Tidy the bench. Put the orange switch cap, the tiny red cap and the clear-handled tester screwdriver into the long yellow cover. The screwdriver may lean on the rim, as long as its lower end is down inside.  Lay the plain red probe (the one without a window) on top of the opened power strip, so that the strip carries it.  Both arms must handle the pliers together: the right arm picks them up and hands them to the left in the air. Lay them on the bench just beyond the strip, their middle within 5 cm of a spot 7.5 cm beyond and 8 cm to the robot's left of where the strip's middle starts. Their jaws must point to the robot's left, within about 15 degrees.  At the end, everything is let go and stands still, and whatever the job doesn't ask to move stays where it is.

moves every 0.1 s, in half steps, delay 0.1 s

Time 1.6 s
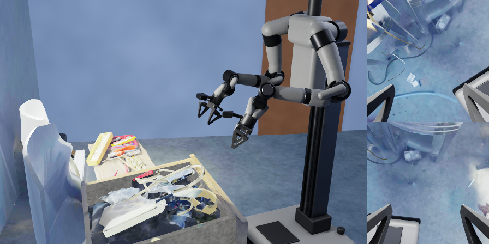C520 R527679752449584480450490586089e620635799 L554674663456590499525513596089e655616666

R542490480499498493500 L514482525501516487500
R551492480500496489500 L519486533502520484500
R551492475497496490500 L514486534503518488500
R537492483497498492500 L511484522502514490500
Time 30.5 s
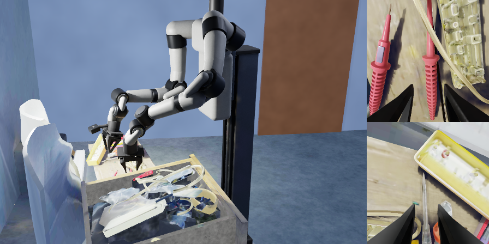C520 R417694691478597487446499584029e492631734 L449691634498599516598499518039e524593608

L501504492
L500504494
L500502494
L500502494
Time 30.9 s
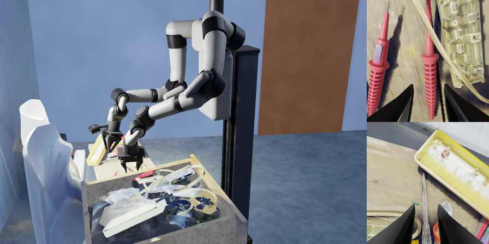C520 R417694691478597487446499584029e492631734 L449691634498599516598499518039e524593608

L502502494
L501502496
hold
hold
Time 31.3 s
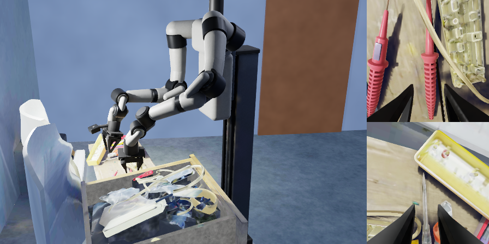C520 R417694691478597487446499584029e492631734 L450692633497599515598500519039e524593608

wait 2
R501518498500496500495 L504518495500498500500
R501534496500492500495 L507532492500496500500
R505536498503492499500 L509534495
R506530500 L499524508
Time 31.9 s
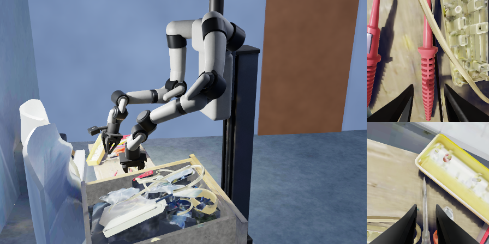C520 R416697690477596486444499583024e492631735 L452696631498599515598499521039e525594608

R502524501 L490518509
R502518501 L491514505
R502516501 L496512505
R500516500 L496512505
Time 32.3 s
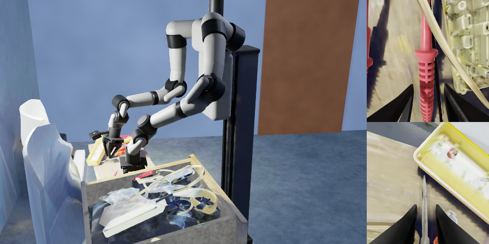C520 R416701690477596487443498582024e492631735 L452700631498599515598499521039e524597610

R502514501 L494510504
R503514499 L495510507
R501514498 L493510506
R503514499 L494508504
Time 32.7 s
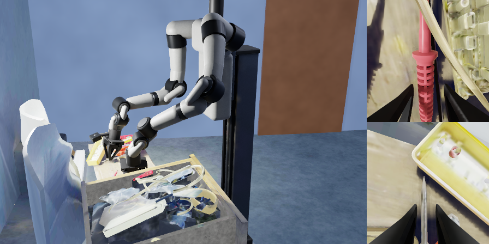C520 R417704690477596487443497582024e492631735 L452703631498599515598499521039e524598611

R501508498 L494504504
R501502496e490496504 L493500506
L493498506
L494498504
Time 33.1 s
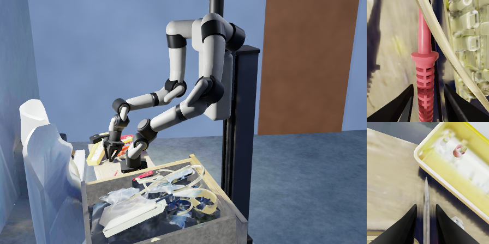C520 R417705690477596486443498582024e491631735 L452704631498599515598499521039e523599611

R501504503 L494498504
L494498504
L495498502
hold
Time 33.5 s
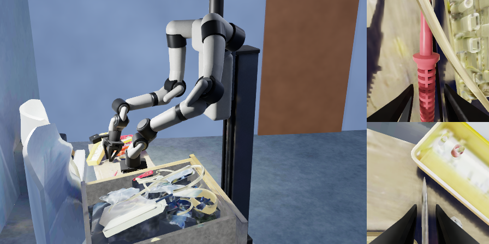C520 R417705690477597487443498582024e491631735 L451704631497599515598499521039e523599612

hold
hold
hold
hold
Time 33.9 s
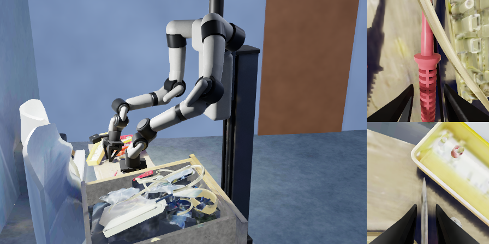C520 R417705690478597487443498582024e491631735 L451704631497599515598500521039e523599612

hold
hold
R500500500500500500476 L500498500500498500460
R500500500500500500476 L500500500500498500460
R500500500500500500489 L500500500500500500475
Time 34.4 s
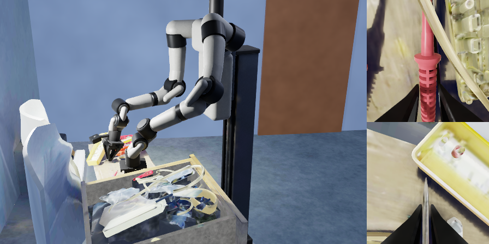C520 R417705690478597486443498582010e491631735 L451704631497599515598500521023e523599612

R500500500498500499492 L502500501500500500480
R500500500498500499492 L500500500500500500480
R500500500500500500492 L502500501500500500480
R505482504 L500496500500496500490
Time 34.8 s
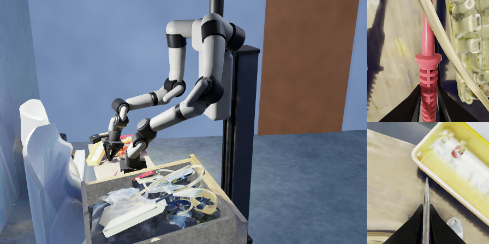C520 R417705690478596486443499582009e491631736 L451704631497599515598500521020e523599612

R509466506 L502492501500494500490
R507448503 L499490502500484500490
R510448502 L500492500500476500490
R507446503 L503496497500470500490
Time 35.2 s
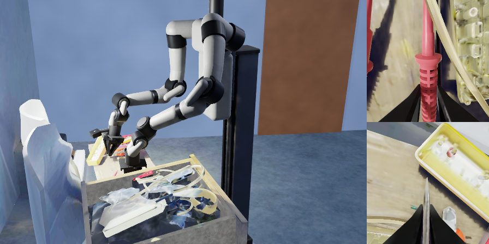C520 R417697691478596486443499582009e491631737 L450702632496599515596500528020e524599611

R505444504 L503494499500468500490
R502466501 L503474499500478500490
R500488500 L502460501500492500490
L502458494
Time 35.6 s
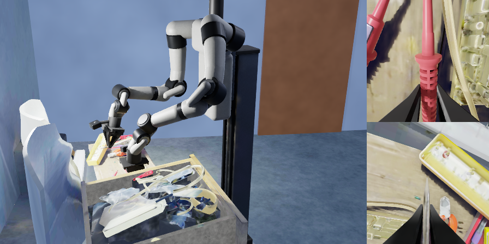C520 R417689691477596485443499582009e492631738 L451699633493599515590500544020e526600611

L501464492
L505478498500498500490
L506484500
L506484500
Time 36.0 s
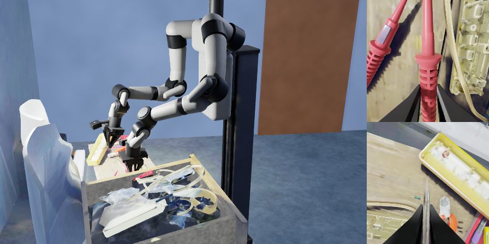C520 R418689691477596486443499582009e492631738 L450693632491599514589501546020e527597608

L505484498
L505482498
L507484499
L506484500
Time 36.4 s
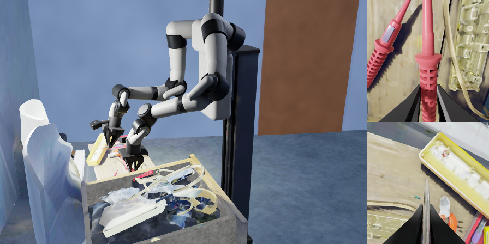C520 R418689691477596486443499582009e492631738 L450690632491599514589502546020e527595607

L506488500
L506494500
L506498500
L508500501
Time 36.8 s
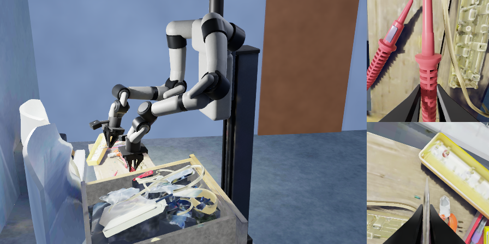C520 R418689691477596486443499582009e492631738 L450688632491599514589502546020e528594607

L506500500
L506500500
L504498500
hold
hold
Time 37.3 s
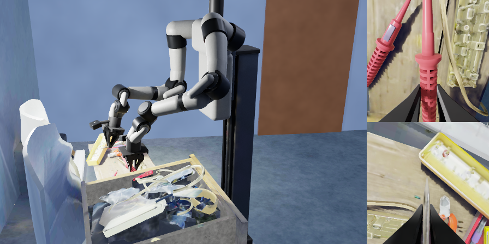C520 R418689691477596486443499582009e491631738 L451688632492599514589501546020e528594607

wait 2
R495500507501490498492 L501500513
R488500513501482498492 L503500525500502500490
R473496524502472501492 L504500543
R463492528504466501492 L503500553500504500490
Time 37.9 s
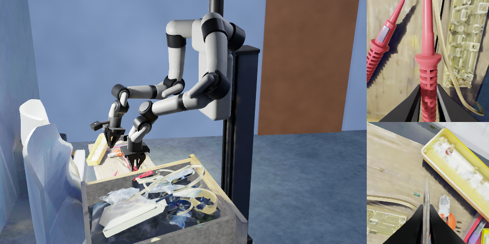C520 R418690692481597484436500577009e488629743 L453688634494599514589499546020e528594607

R463494533504464500492 L499498562
R460492536504464501492 L501500563500504504490
R461492534504464501492 L499498562500504504490
R462494534504464501492 L503500564499506502490
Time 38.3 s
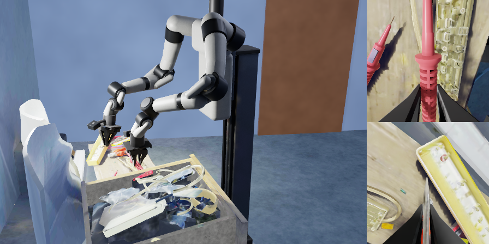C520 R413690696486597481418499557009e476618755 L454688645494599514590499544020e526596609

R459492533504466501492 L503500564499506504490
R459490533506466502492e457430521 L499498562500504504490
R459488533505464504492e462436515 L498504553
R458486530503464503492 L497508544500504504490
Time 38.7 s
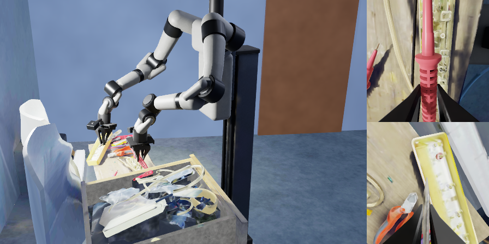C520 R408690701493598480406500534009e467605760 L456688656495599514591499541020e524599612

R459492531504466501492 L497516529
R468500526504466500492 L497522518
R477510519502476501492 L495526507
R480518513501488503492 L496526505
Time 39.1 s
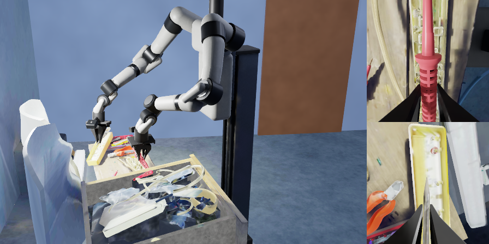C520 R403690706498598480401500511009e463598761 L456691661495599515592499540020e523602615

R488528508 L494524504
R494528498 L492520503
R499524491 L492516503
R494512493 L490510503
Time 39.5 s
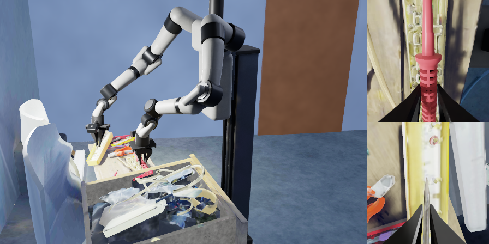C520 R402696708498598482400500508009e463599759 L457696662495599514592499540020e523604616

R493508497 L489506500
R493510497 L487506499
R494514498 L487508499
R494514498 L489508500
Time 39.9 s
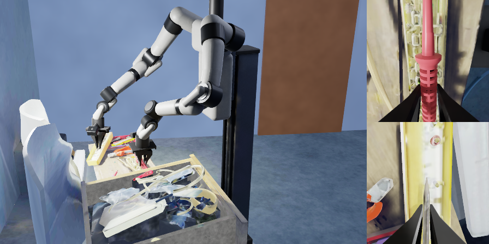C520 R402699708499598481400500507009e464601758 L457697662495599514592499540020e523605617

R493512497 L490508503
R493508497 L489506500
R493502497 L489502500
R493498497 L487500499
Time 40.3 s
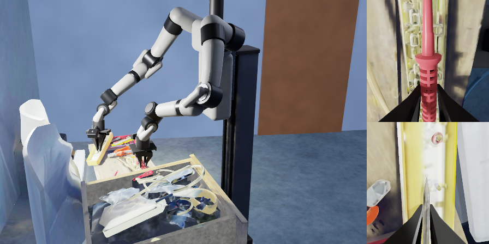C520 R402701708499598481400500507009e464602756 L457699662495599514592498540020e523606617

R490496498 L487500499
R492496499 L487500499
R496498499 L489500500
L494500500
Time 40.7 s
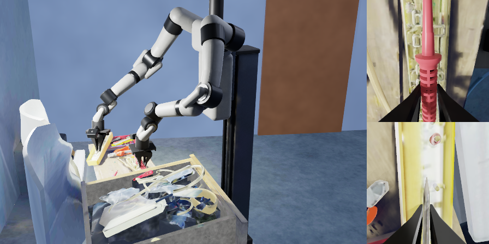C520 R402701708498598481400500507009e464602756 L456699662494599514592500540020e523606617

R496498499
hold
hold
hold
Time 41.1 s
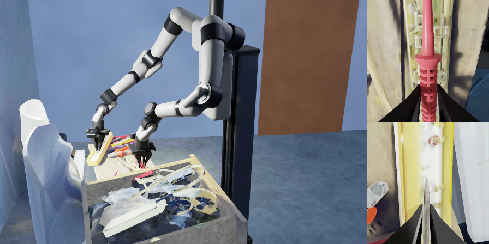C520 R401701708498598481400499507009e464602756 L456699662494599514592500540020e523606617

hold
R499500502500500500514 L499498502500500500515
R500500500500500500509 L500498500500500500515
R500500500500500500507 L500500500500500500513
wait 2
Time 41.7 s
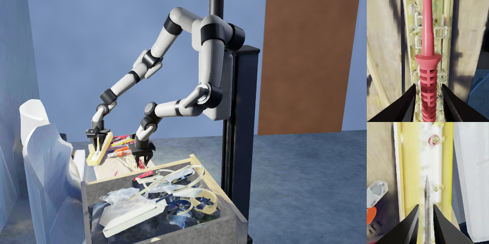C520 R401701708498598481400499507018e464602756 L456699662494599514592500540033e523606617

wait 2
R500486500 L500486500
R500474500 L500474500
R503464499 L504462501
R502460501 L509460495
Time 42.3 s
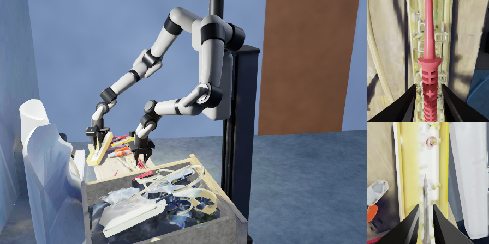C520 R400698708497598481400498508018e464601758 L454695663492599515592502539033e522605617

R513452499498502499500 L508442490500500496510
R523446501496506499500 L504424489502500494510
R528462505492514503500 L482430469508502501506
R529486509491520505500 L472452452512504503500
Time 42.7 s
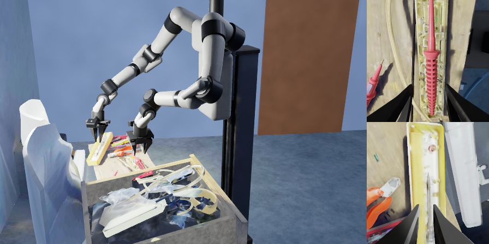C520 R402688707495597478401497511018e464598764 L453682662492598517592501539042e523599612

R543506511490522503500 L473464439513504501500
R546508510490522503500 L475466445514504502500
R541502506488520504500 L470466445514504503500
R543504506488520504500 L471468443513504501500
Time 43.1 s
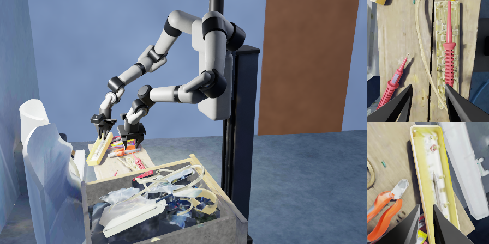C520 R408686707486595473404493526018e470600772 L445673653488596527593502536042e525592607

R550506509487526506500 L475470449513504501500
R560508507485530505500 L476470454513504501500
R568512508483530504517 L493486474507502499500
R570516509483530504517 L504498489
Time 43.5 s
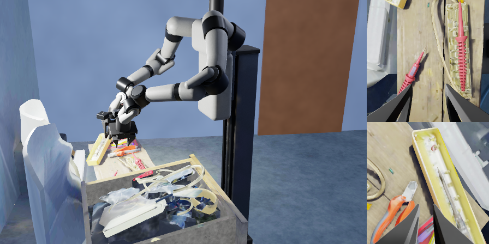C520 R415686708474590467411491545021e480606779 L439667643486593535594502534042e526589604

R568518508483532506511 L508504501
R568518503481532505500 L508504501
R568520502481530505500 L507502503
R562520501483528504500e600548499 L507502503
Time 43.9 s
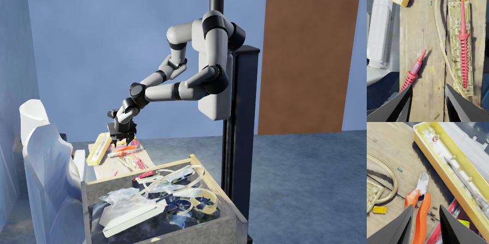C520 R425688710459584464425491565034e495613783 L438667642486593535594502534042e526588604

R546514499489518500500e582542490 L506502502
R539510494489514500500
R532506496490514504500
R524502499491516507500e568526482
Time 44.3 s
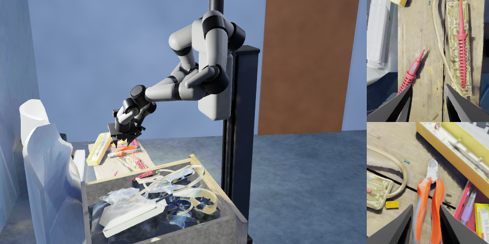C520 R433691711452580463434495575034e509620783 L439667643487593535594501534042e527588604

R527506496492512503500e571530474
R523504492492508499500
R522504494492506499500
R514498497493508501500e545514479
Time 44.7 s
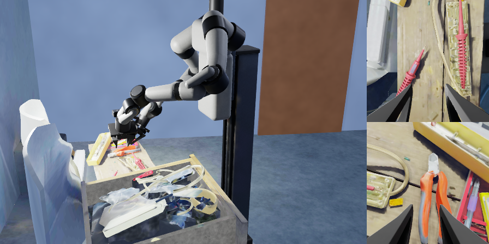C520 R437692711447577465441496581034e520624779 L439667643487593535594501533042e527588604

R517498496492510503500e554518474
R521502491493508501500
R514502493
R503496493
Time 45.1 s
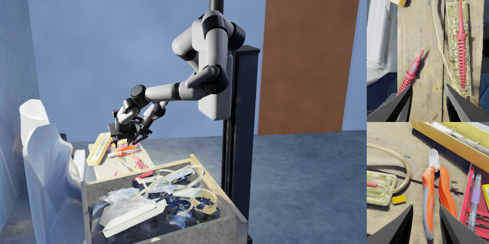C520 R440693712444575465445498584034e527626776 L439667643487593535594501533042e527588604

R500494494
R500494494
R500494494
R500494496
R501496498
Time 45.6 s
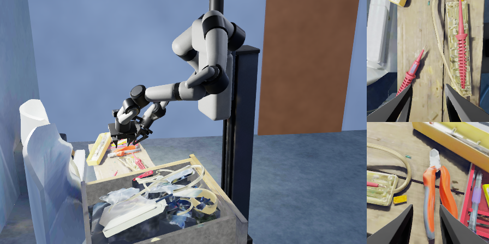C520 R440693711444575465446498584034e528626776 L439667643487593535594501533042e527588604

R501498498
hold
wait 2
R502518501
R501534503500496500500
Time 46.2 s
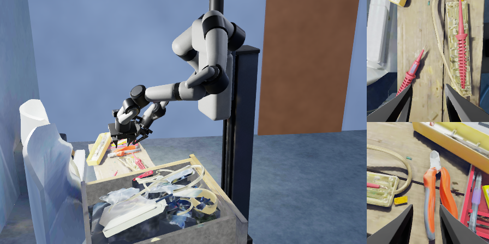C520 R439692711443574464446498584034e528626776 L439667643487593535594501533042e527588604

R501540509
R503532503e509510484
R500522500e513512479
R502520501
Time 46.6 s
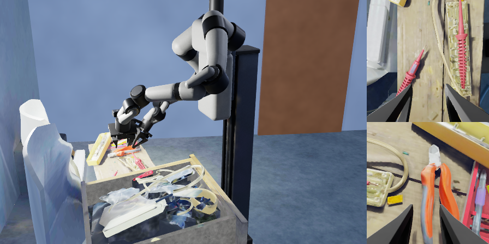C520 R439697711443574464444498583034e528627775 L439667643487593535594501533042e527588604

R506522502
R503522503
R501518503
R502516501e508508486
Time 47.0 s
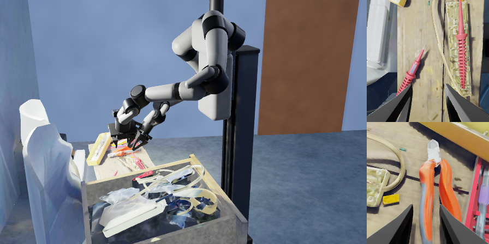C520 R439700712443574464445498583034e529628773 L439667643487593535594501533042e527588604

R501516498e509508482
R504516501
R506514502
R504508501
